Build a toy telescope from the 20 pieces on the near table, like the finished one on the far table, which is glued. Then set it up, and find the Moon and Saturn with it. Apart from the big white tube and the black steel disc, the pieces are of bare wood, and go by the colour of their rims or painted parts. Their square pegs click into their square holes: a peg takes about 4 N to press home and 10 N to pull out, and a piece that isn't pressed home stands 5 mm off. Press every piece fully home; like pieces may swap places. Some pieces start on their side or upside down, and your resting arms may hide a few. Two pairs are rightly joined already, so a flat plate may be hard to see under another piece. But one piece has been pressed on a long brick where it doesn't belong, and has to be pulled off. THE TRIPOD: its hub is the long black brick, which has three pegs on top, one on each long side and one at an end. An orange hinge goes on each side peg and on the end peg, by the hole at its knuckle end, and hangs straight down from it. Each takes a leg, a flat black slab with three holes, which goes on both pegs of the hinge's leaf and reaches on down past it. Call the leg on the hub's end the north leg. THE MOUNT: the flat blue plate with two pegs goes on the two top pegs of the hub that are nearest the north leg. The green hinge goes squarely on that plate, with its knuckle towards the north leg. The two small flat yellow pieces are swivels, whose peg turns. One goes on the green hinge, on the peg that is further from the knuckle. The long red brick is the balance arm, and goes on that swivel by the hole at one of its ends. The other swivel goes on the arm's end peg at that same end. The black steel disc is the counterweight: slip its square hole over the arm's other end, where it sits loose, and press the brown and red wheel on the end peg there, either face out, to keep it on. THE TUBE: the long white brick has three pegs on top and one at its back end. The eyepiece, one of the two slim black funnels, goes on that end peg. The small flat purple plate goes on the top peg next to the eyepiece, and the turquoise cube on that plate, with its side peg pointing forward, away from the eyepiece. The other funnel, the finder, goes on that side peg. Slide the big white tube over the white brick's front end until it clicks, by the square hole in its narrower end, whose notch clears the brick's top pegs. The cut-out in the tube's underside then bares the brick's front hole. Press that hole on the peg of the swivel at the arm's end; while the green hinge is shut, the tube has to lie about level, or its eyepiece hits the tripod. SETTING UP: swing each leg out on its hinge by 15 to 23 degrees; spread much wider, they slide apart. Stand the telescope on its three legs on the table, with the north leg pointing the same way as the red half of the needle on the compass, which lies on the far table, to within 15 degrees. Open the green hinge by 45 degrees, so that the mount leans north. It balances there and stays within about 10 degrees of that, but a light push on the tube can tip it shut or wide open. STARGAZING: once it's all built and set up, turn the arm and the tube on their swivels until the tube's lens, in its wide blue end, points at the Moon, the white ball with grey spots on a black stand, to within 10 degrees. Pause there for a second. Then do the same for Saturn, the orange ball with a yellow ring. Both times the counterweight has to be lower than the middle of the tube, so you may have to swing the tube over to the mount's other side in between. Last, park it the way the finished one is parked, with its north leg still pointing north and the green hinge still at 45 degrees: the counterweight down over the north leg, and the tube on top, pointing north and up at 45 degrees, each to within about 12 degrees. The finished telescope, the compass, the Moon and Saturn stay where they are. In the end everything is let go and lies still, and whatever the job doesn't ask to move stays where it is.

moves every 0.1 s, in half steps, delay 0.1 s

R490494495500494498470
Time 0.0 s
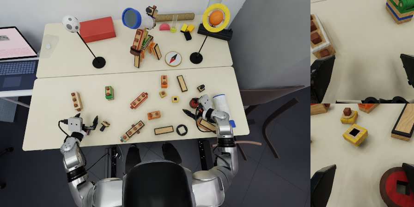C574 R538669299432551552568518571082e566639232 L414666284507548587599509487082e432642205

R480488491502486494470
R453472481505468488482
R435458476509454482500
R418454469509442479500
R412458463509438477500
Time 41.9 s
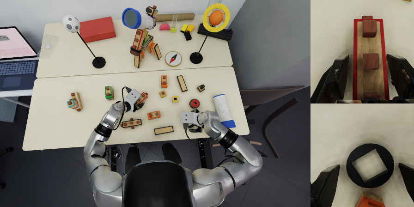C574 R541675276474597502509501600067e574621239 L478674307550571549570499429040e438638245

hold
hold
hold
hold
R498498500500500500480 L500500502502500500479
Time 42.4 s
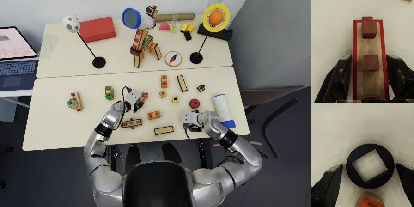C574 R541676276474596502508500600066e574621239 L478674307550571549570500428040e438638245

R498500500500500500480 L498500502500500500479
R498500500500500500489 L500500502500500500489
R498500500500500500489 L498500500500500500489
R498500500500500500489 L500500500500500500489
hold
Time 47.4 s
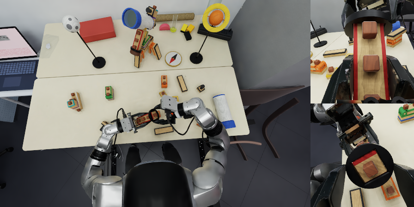C574 R495639279413549491502522598057e557632254 L491646279594501534533517407031e434646220

hold
hold
hold
R500502500500500498517
R500502500500500498517
R500502500500500498513
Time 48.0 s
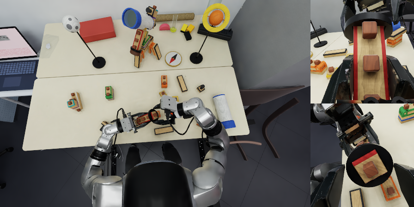C574 R495640279413549491502522598066e557632254 L491646279594501534533517407031e434646220

hold
hold
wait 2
R516494503
R530490504498500498500
R567496518503504490500
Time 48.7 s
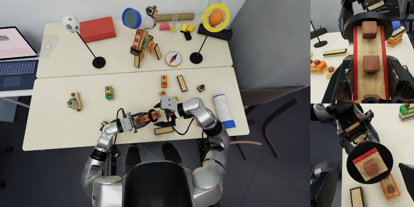C574 R496640278414550490501522598073e558631254 L491646279594501534533517407031e434646220

R592506529503508484500
R612528541507510476500
R615544547510510473500
R619558549510512469500
R623560549510512467500
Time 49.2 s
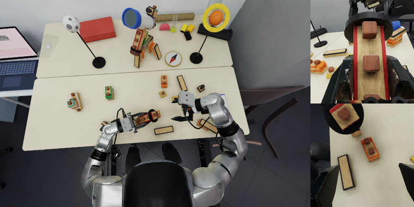C574 R517644286423563497510517598073e567624249 L491646279594501534533517407031e434646220

R623562549510512465500e519470487
R625562549510512465500e512472495
R614560545508512466500
R600558542508512470500
R578552533507510476500
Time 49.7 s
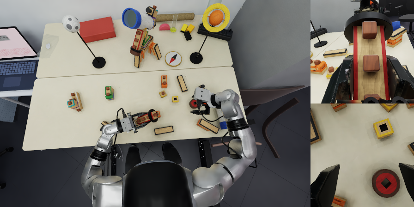C574 R542658296441580507521506598073e570620247 L491646279594501534533517407031e434646220

R561550526507508482500
R537540518505504488500
R521528513502504492500
R512514507
R508504502e502490500
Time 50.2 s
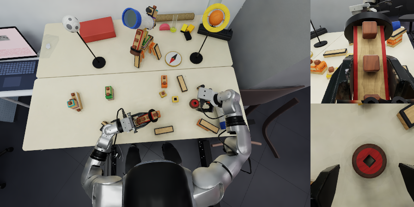C574 R550667300450586512525501597073e568622249 L491646279594501534533517407031e434646220

R506500502e504490500
hold
hold
R502496502
R502496504
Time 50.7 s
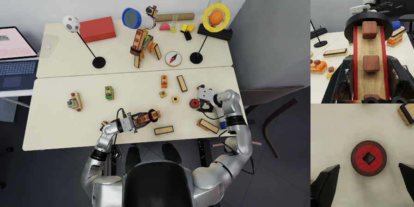C574 R551668300451587512525501597073e568621249 L491646279594501534533517407031e434646220

R502496502
hold
hold
hold
hold
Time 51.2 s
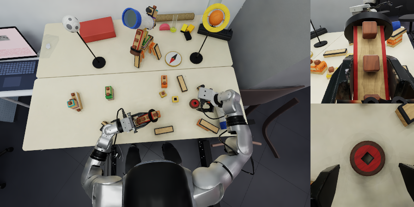C574 R551667300451586513526501597073e568621249 L491646279594501534533517407031e434646220

R494520502500498500500
R486538503
R486546501500496498500
R490542497
R496532496
R498524496
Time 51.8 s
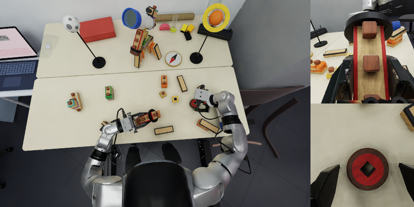C574 R548673301450585513524499597073e566624250 L491646279594501534533517407031e434646220

R502516496498498498487
R502510494496498498487
R502508494496498498492
R500506496
R500506498
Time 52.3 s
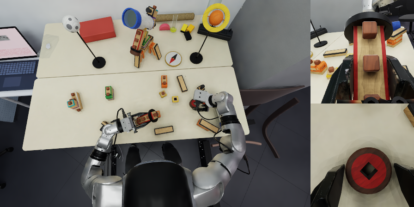C574 R548675301450586513524500597061e565624251 L491646279594501534533517407031e434646220

hold
hold
R500500498500500500480
R498500500500500500480
R498500500500500500489
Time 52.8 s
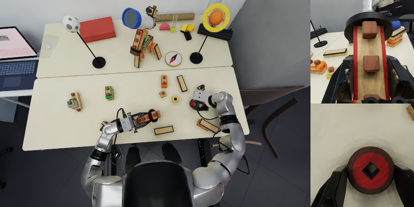C574 R548675301450586512523500597052e565625251 L491646279594501534533517407031e434646220

R502500500500502500490
R500500500500500500490
R500500500500500500490
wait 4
R498486498500502502490 L504498502
R496470496502502506490 L508496504
R482432491503508520490 L520494509502500500490
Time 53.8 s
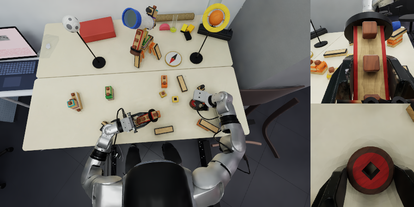C574 R548674301451586512524500597052e566624250 L491646279594501534533517407031e434646221

R467402488504512532490 L529494512
R449376483503516548490 L543494517504504500490
R435366478503518558490 L551492519506504502490
R427362474500516566490 L561492524506504502490
R423360474500514570490 L563496528504502504490
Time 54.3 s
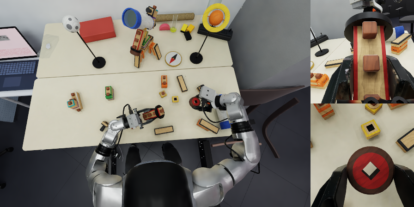C574 R541653297431570519533507594052e572619244 L499642283595498533532522408031e438647227

R422374471496506566490 L557498525502504504490
R426388470494500562490 L549500523502502504490
R432418472493494550490 L537504516
R437444472492492542490 L529502512502502502490
R453472481493492526490 L520504509
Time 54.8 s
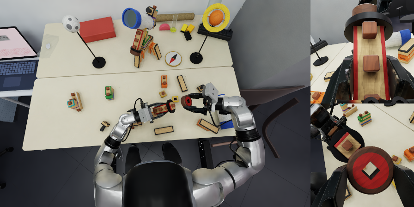C574 R525631291409536519529525592052e574618240 L510640288595498531531525408031e444648235

R467488486495494516490 L516502507
R484496495498498508490 L510502503
R492496496 L508502500
L506504500
L504504500
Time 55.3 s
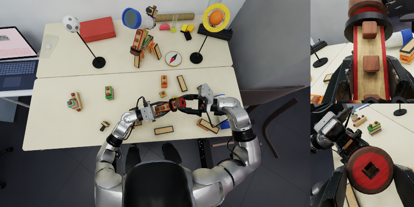C574 R520629289405529515524530592052e573620241 L512640289595498531530526408031e445648237

L504502500
L504500498
hold
hold
hold
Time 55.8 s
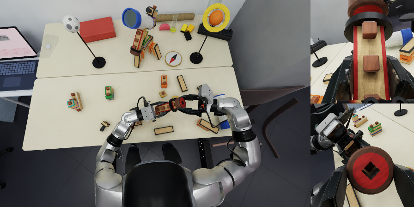C574 R520629289405528515524530592052e573620240 L512640289595499530530526408031e445648237

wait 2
R496504502
R494508502
R492508500
R490506497
R496508498
R502512498
